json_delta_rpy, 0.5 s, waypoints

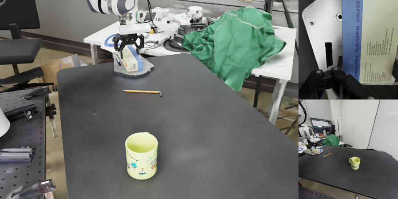R 560 418 51, -1 1 -100, -100 0 1, 72. Camera 263 -804 585, 26 81 -53, 95 -31 0

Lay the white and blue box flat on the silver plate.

{"arm": {"position": {"x": 2.0, "y": 1.3, "z": -4.0}, "rotation": {"roll": -0.9, "pitch": -0.2, "yaw": 0.1}, "grip": 0.37}}
